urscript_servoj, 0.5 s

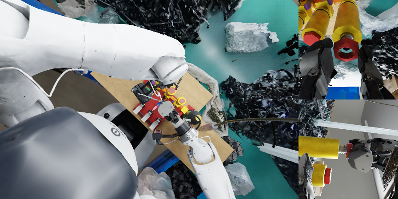R joints 20 -23 -47 -122 -118 35 -18, 306 -41 342, 12 99 1, -17 1 99, 99. L joints -68 -92 52 -96 90 -28 50, 376 26 361, 5 0 -100, 18 98 1, 32. Camera 241 -31 985, 6 6 -100, 69 -73 0
servoj([0.3577, -0.3989, -0.8214, -2.1343, -2.0604, 0.6077, -0.3150]) # right
rq_move(45) # right
servoj([-1.1829, -1.6040, 0.9054, -1.6748, 1.5672, -0.4849, 0.8662]) # left
rq_move(188) # left

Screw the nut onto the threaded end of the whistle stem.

rq_move(42) # right
servoj([-1.1611, -1.6044, 0.9101, -1.6793, 1.6228, -0.4164, 0.8713]) # left
rq_move(255) # left
